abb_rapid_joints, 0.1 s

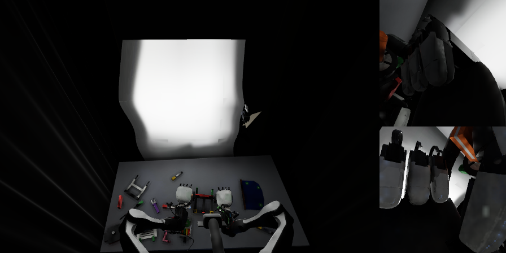R joints -57 -84 56 59 88 -121, 428 -156 29, 45 19 -87, -89 13 -43, 15, tips 32 95 73, 33 53 78, 25 75 10, 40 75 -2, 55 74 -18. L joints 51 -88 66 -47 -74 110, 463 58 29, 29 -65 -70, 90 -7 43, 19, tips 35 -96 68, 35 -49 70, 16 -73 11, 31 -72 -4, 44 -72 -18. Camera -56 55 1193, 70 -2 -71, -4 -100 -2
T_ROB_R: MoveAbsJ [-57.0,-83.8,56.3,59.5,87.7,-120.7], vmax, fine, tool0;
T_ROB_R: g_MoveTo 15.0;
T_ROB_R: Set_thumb [31.8,94.6,73.0];
T_ROB_R: Set_index [32.9,53.0,78.3];
T_ROB_R: Set_middle [24.8,74.8,9.9];
T_ROB_R: Set_ring [40.1,74.7,-1.6];
T_ROB_R: Set_little [55.1,74.2,-17.5];
T_ROB_L: MoveAbsJ [50.7,-88.4,66.1,-47.0,-73.9,109.6], vmax, fine, tool0;
T_ROB_L: g_MoveTo 18.9;
T_ROB_L: Set_thumb [35.2,-95.6,68.1];
T_ROB_L: Set_index [34.6,-49.5,70.2];
T_ROB_L: Set_middle [16.2,-72.7,10.9];
T_ROB_L: Set_ring [30.5,-72.4,-3.5];
T_ROB_L: Set_little [43.9,-71.9,-17.8];

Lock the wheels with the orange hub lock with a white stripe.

T_ROB_R: MoveAbsJ [-56.2,-85.1,57.1,60.1,88.4,-121.4], vmax, fine, tool0;
T_ROB_R: g_MoveTo 0.0;
T_ROB_R: Set_thumb [31.8,95.5,73.2];
T_ROB_R: Set_index [32.9,52.4,78.5];
T_ROB_L: MoveAbsJ [50.8,-88.4,66.1,-47.3,-73.9,109.7], vmax, fine, tool0;
T_ROB_L: g_MoveTo 0.0;
T_ROB_L: Set_thumb [35.0,-96.0,68.2];
T_ROB_L: Set_index [34.6,-49.6,70.1];
